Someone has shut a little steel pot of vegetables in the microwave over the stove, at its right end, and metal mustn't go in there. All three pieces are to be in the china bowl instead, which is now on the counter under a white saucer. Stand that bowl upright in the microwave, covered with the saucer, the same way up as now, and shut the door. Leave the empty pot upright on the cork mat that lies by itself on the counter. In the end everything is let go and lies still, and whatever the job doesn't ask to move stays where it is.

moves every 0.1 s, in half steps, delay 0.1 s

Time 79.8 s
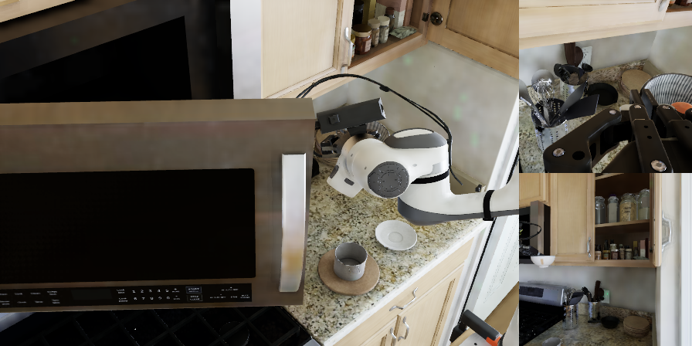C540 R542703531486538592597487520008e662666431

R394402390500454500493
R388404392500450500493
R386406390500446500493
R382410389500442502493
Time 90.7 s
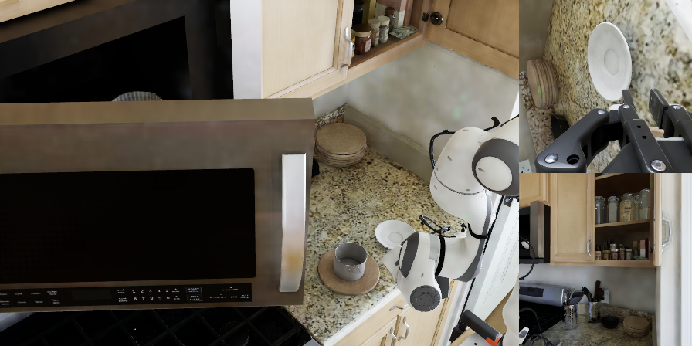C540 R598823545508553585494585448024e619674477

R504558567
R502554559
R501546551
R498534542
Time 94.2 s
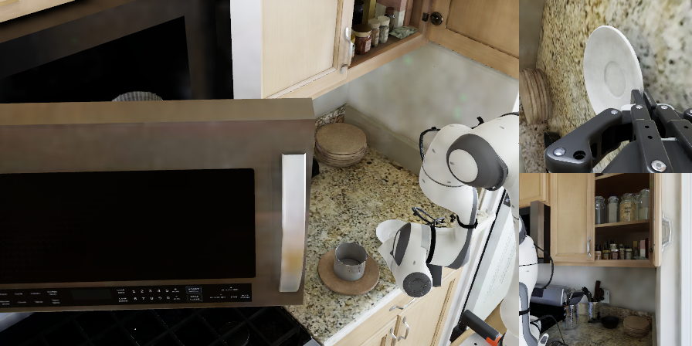C540 R600834562510553584494585447006e616684491

R496444499
R495438497
R497438495
R498448492
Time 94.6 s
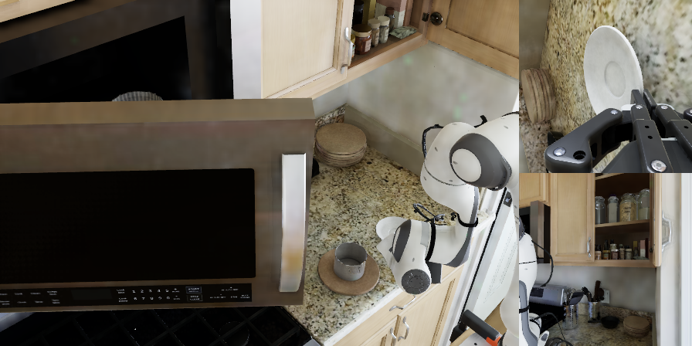C540 R600831563511553584494585448006e617682489

R501462489
R501472489
R504478491
R502480491
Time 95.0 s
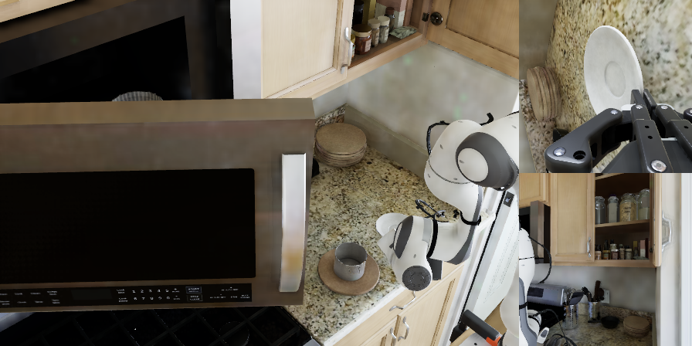C540 R600827563510552585494585448006e618680487

R500480494
R500480494
R501484498
R503490497
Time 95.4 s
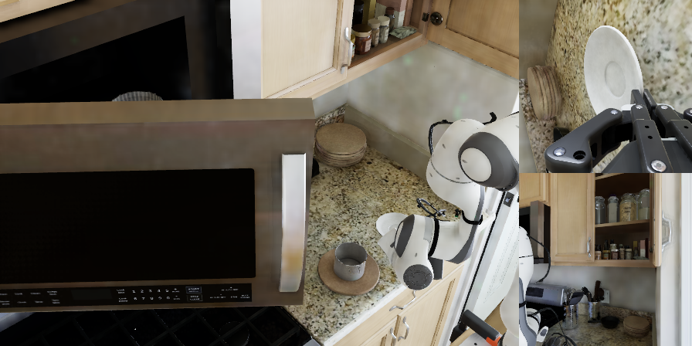C540 R600826562510553584494585448006e619679485

R504498499
R502502501
R500506502
R499506502
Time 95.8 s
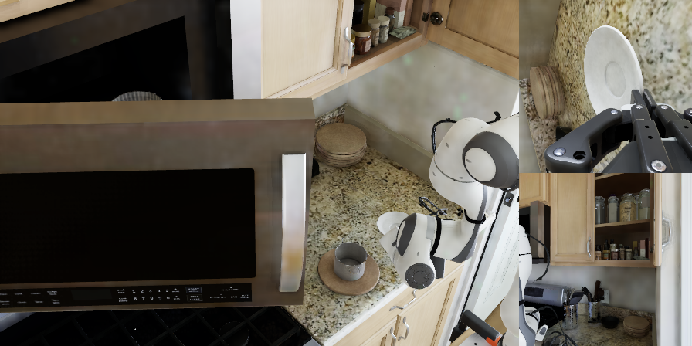C540 R600824562510553584494585448006e620678484

R499506502
R499506502
R499506502
R499506502
R499506502
R499506502
R499504502
R497504503
R497502505
R497500505
hold
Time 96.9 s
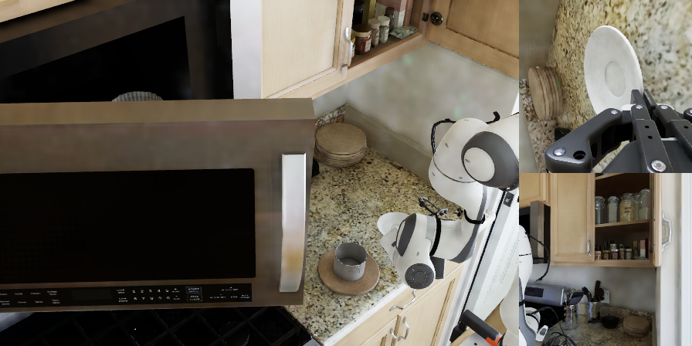C540 R600825562510553584494585447006e620678484

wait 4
R498488499
R496478499
R488444501
R482410500
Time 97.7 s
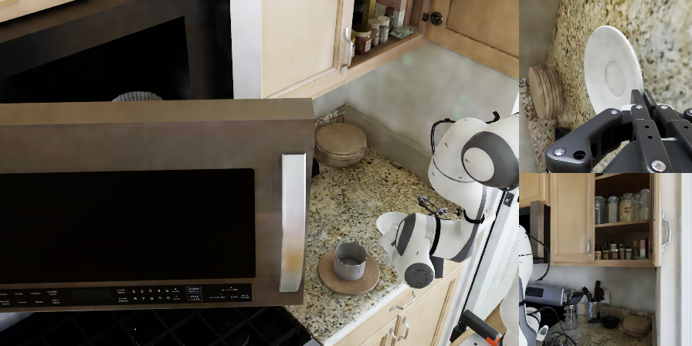C540 R600825562509553584494585447006e621677484

R476362502
R471326499504502501495
R469304493
R471296484
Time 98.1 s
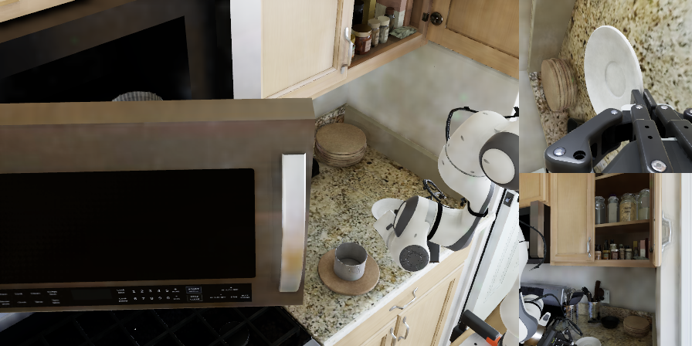C540 R594809565509553584495585447006e627671474

R467298469504498501495
R465302459504496501495
R458310447504494501495
R453318437504494501495
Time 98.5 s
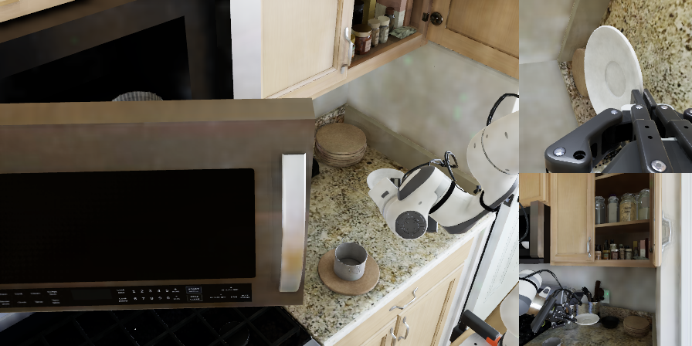C540 R588781566509552585495586448006e639664454

R444326425504490501495
R440334416502488501495
R435344407502486501495
R434352399500486500495
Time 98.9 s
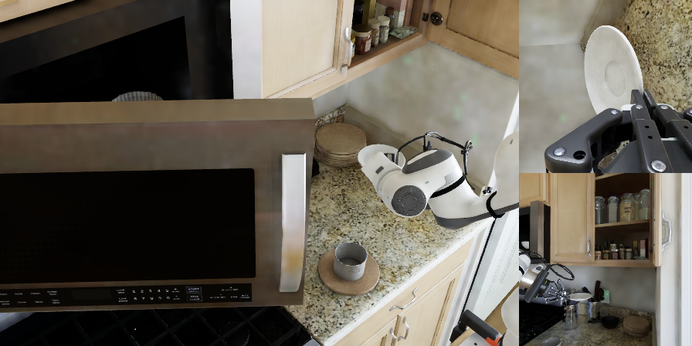C540 R578755559504550586497586450006e650664436

R432360393500484500495
R432364391500484500495
R428366392500484500495
R426366395500484500495
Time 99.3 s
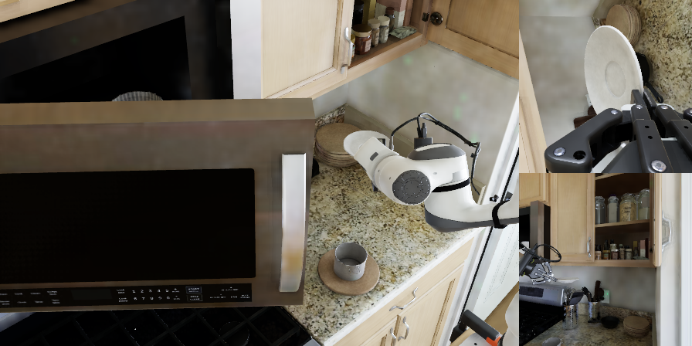C540 R566733545496550587502587450006e661667425

R422370396500484498495
R418372395498482499495
R412378394498478499495
R407382393496476499495
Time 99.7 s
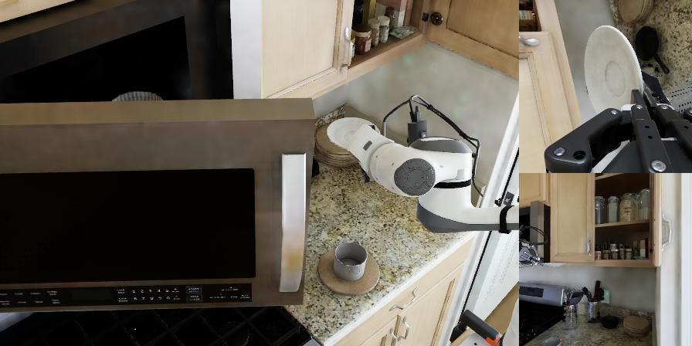C540 R554713530487548587507588452006e668670422

R404388390496472499495
R400394389495468497495
R395400386495462497495
R389408386493458498495
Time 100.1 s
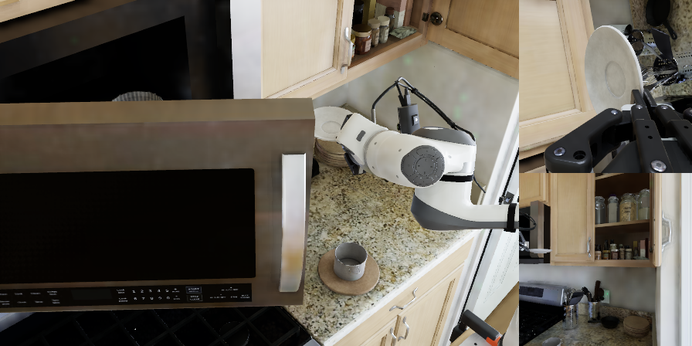C540 R540694514473547584514588455006e671670423

R382416383493452498495
R373422381493448498495
R365426381493442498495
R359428383493440498495
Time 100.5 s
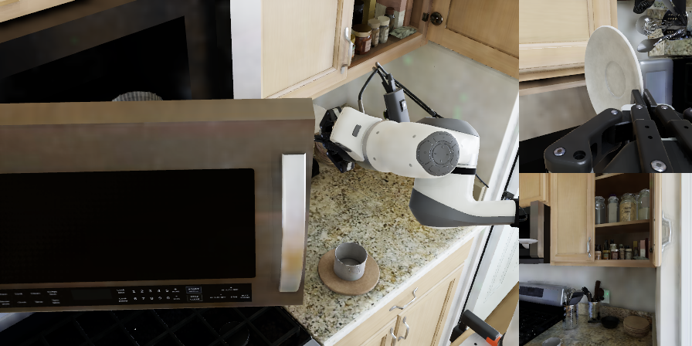C540 R524680497454547575525588460006e670669428

R349430400493442498495
R338432413493444498495
R322440448493454498495
R308448474493462498495
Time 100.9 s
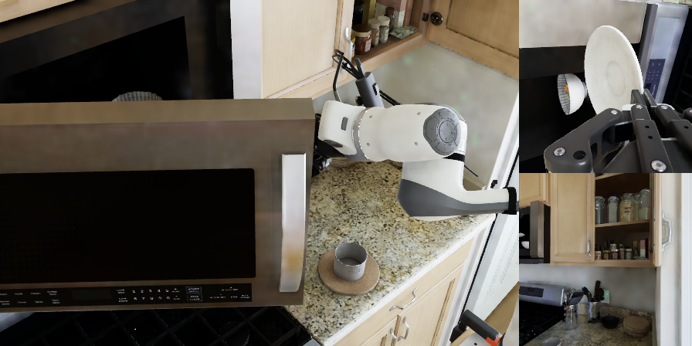C540 R505669483435548559536588469005e662666435

R299460511493474498495
R294468535493482498495
R299476552492490500495
R306480559492494500495
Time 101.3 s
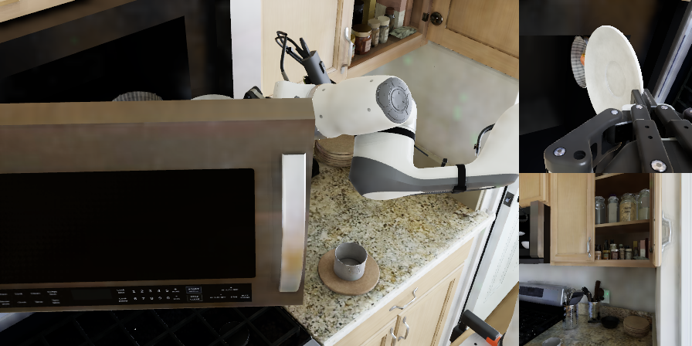C540 R481663486429549551541587474005e642664443

R324486565492500502495
R342492568492504500495
R366494567492508500495
R383496560494508501495
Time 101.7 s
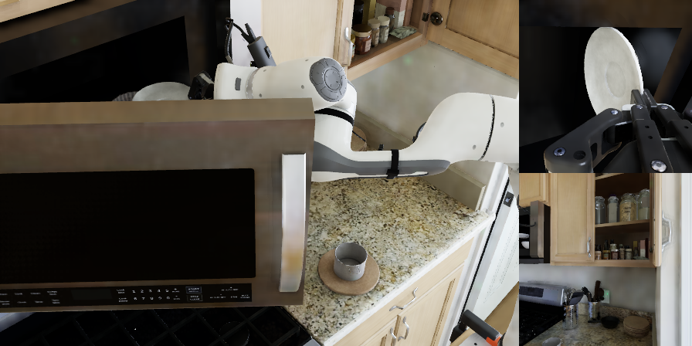C540 R459663497430549551541587472006e618669451

R407494540494504501495
R427494522
R451492502
R468492487
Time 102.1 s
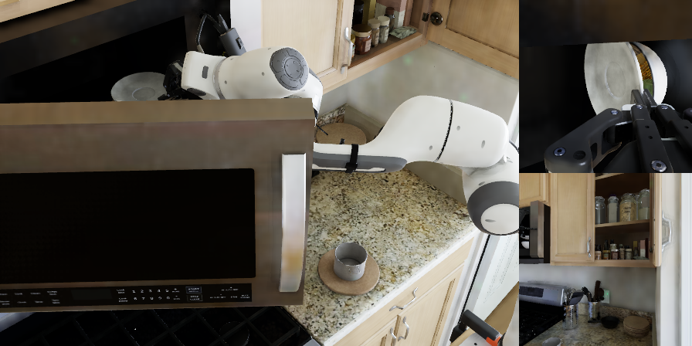C540 R448663507432550553540587470006e602677457

R480494476
R484498471
R489500472
R493500481
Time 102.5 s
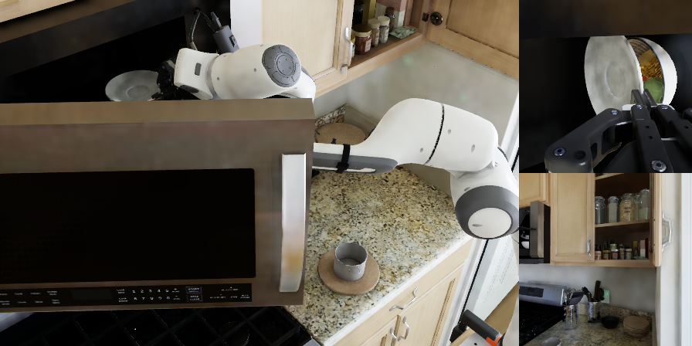C540 R445663506431550553540587470006e598680457

R499500494
hold
R503502505
R503502505
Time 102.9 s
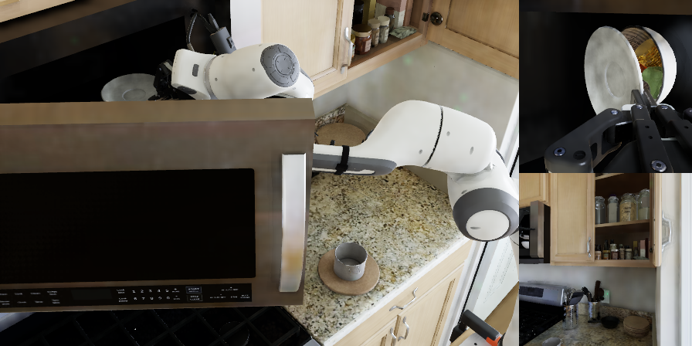C540 R444662504431551551540586469006e597681457

R503502505
R503502503
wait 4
R499510502
R497516505
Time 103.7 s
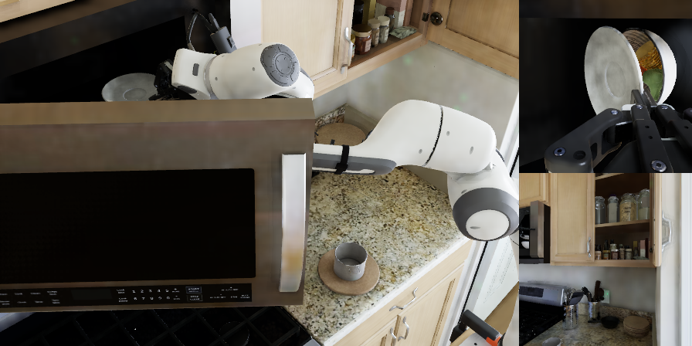C540 R445663505431551552540586469006e597681457

R494524508
R492526508500502502495
R494524508
R495520505
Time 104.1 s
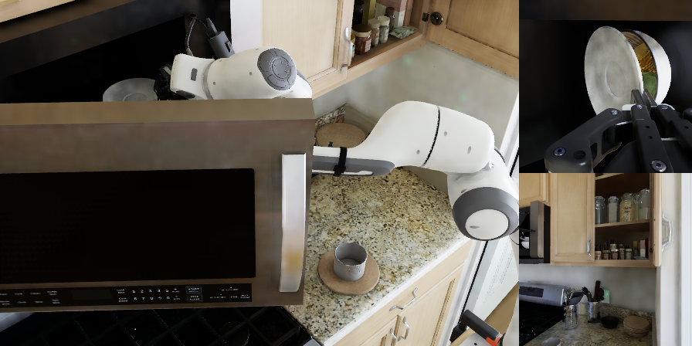C540 R444666506432552551541586469006e597681457

R497516505
R499514502501502506495
R500514502501502506495
R504514501501504506495
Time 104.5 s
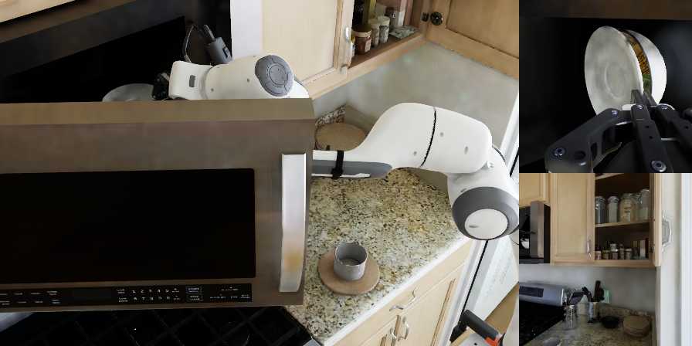C540 R443670506431552551542586470006e597681458

R509508502501504504495
R510506500499506504495
R510506500
R510506500
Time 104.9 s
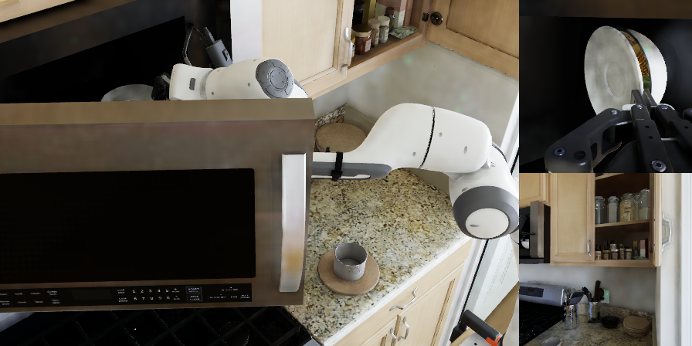C540 R442670506430551551541586470006e598680458

R510506500
R510506500
R508506500
R506506500
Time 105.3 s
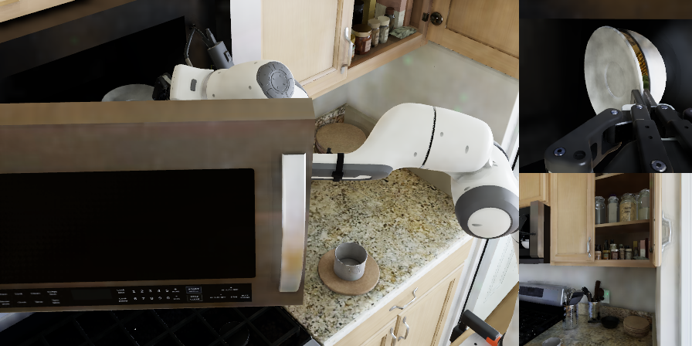C540 R443670506430550552539587469006e598680458

R504506501
R502506500
R500506500
R498504500
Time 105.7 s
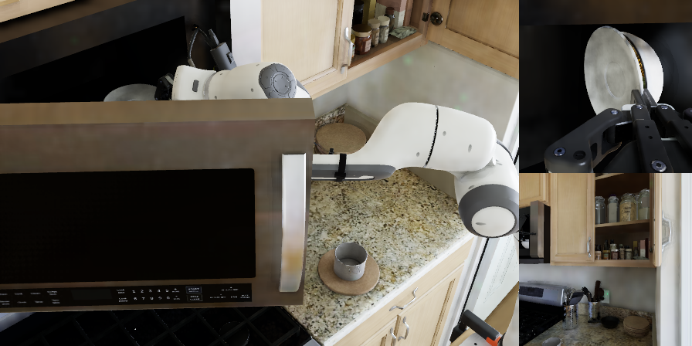C540 R444671506431549552538587469006e600679457

R498504500
R498504500
R498504500
R498504500
R498504500
R498504500
R498504500
R498504500500500498514
R498504500500500498513
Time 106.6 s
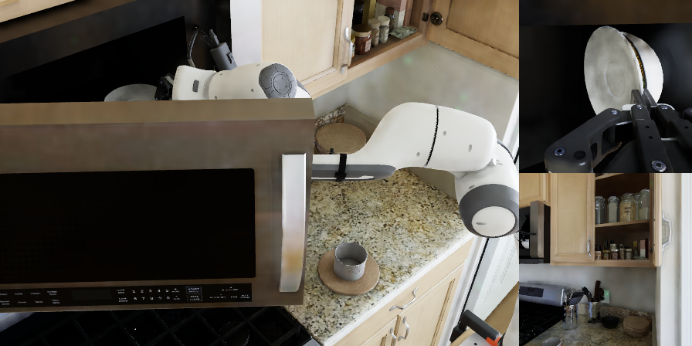C540 R444671506431549552538587469006e600679457

R498504500500500498512
R495494497
R497486497
R497484497
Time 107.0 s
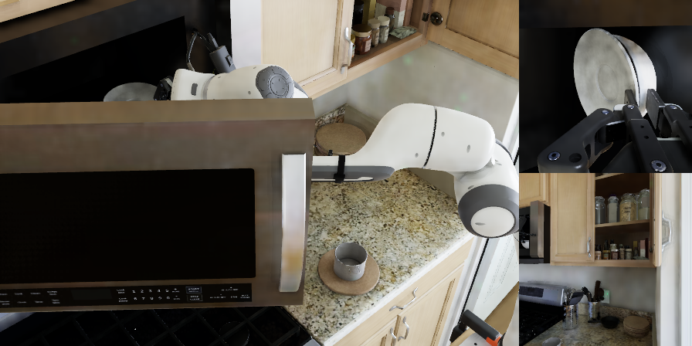C540 R444673507432551553540586468018e600679457

R497484497
R497486497
R497490497
R497496497
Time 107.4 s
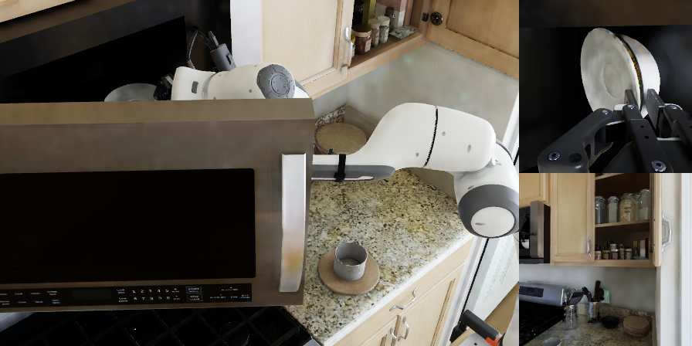C540 R444672507431550553539586468018e599679457

hold
R505496495
R512490491
R537476474502498500500
R560464458502496500500
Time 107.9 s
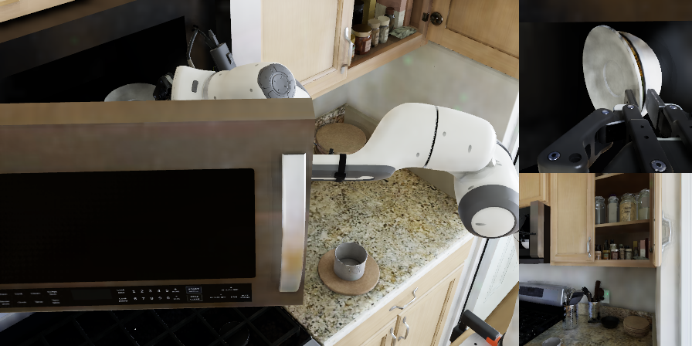C540 R444670506431550552539587468018e600678457

R593460442502492500500
R621462431504488499500
R626474433504486499500
R626488442504488499500
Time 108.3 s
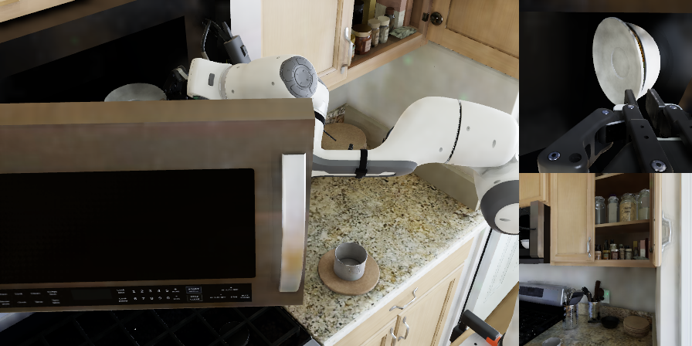C540 R451662498428548550538588471018e609673454

R603504458503490497500
R580516472503492497500
R554522484503494497500
R533522494
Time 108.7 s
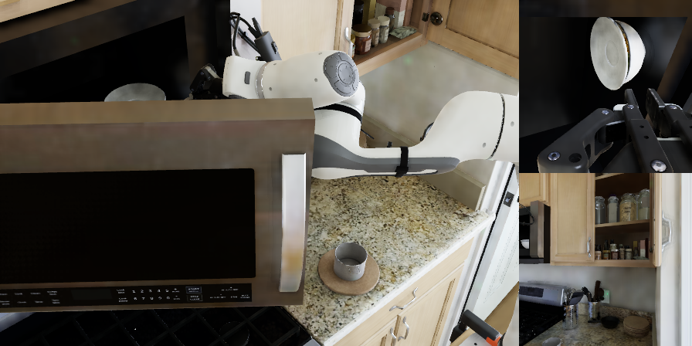C540 R464658492426547548539588473018e623667450

R522520499
R516516500
R515512500
R514510499
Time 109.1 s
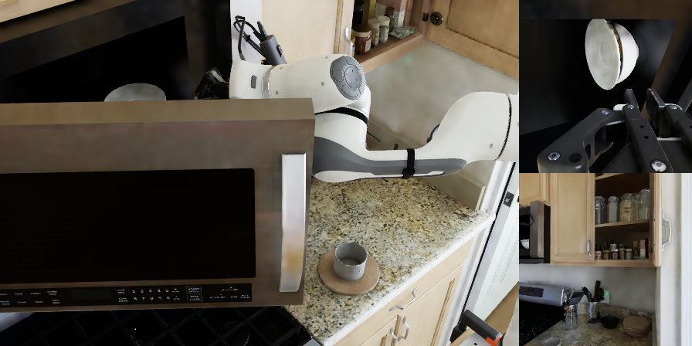C540 R465660491426547547539588473018e626666449

R514508499
R512504497
R508502498
hold
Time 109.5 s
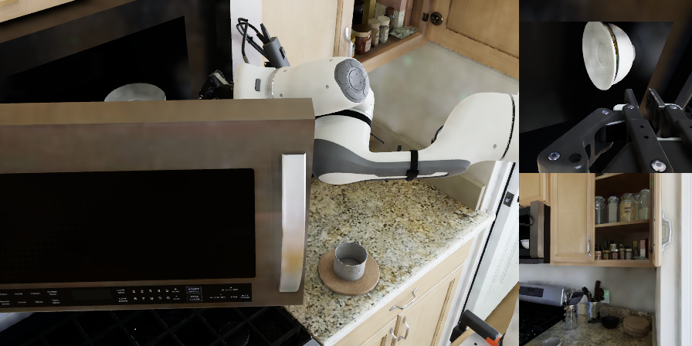C540 R467661491425547547540588475018e628665448

hold
R496500501
R494500501
R494500501
R494500501
R494500501
R494500501
R494500501
R494498501
R494498501
R496498501
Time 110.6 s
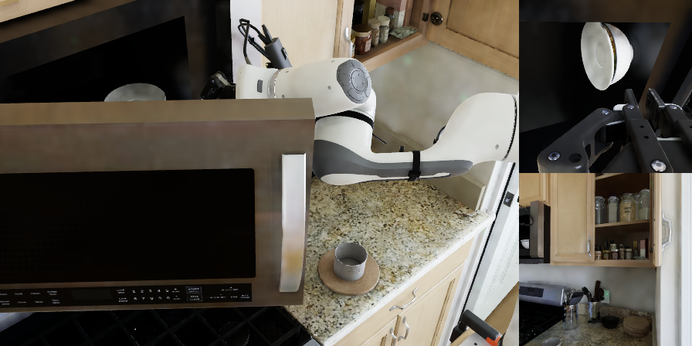C540 R468661491425547547540588475018e628665448

R496496501
R498496500
R498496500
hold
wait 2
